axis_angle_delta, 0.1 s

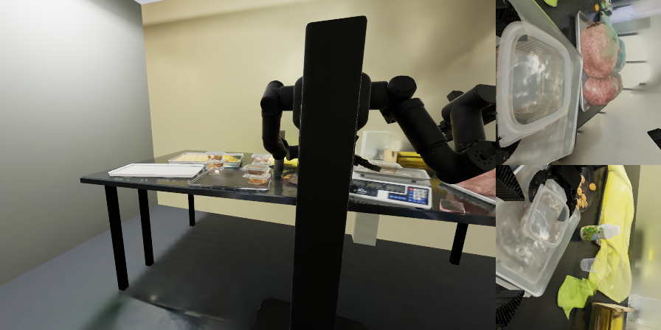R 269 -440 287, 75 33 -57, 38 -92 -3, 105. L 382 -283 127, 4 -95 -31, -100 -4 0, 96. Camera -950 10 391, 93 32 -21, 32 -95 1

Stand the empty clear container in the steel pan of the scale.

left position: -0.1 0.0 -0.4; rotation: 0.99 0.07 -0.09 0.6; gripper: 8.9
